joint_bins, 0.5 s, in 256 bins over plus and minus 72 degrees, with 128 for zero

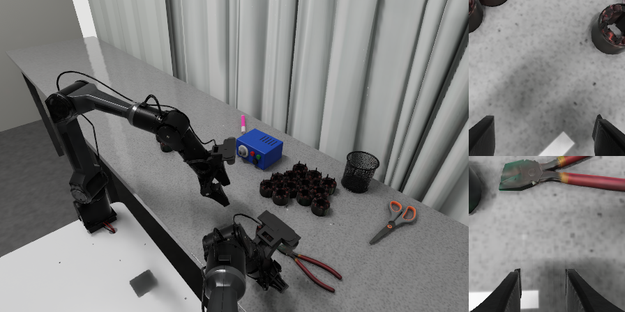R joints 46 52 -29 -24 52 57, 182 -228 43, 49 3 -87, -1 -100 -4, 28. L joints -57 90 -72 8 46 -17, 241 -21 96, 35 -36 -86, -71 -70 1, 62. Camera -119 -447 626, 54 59 -60, 74 -68 1

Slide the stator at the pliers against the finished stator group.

144 156 114 121 123 148 71 153 94 157 134 134 114 159
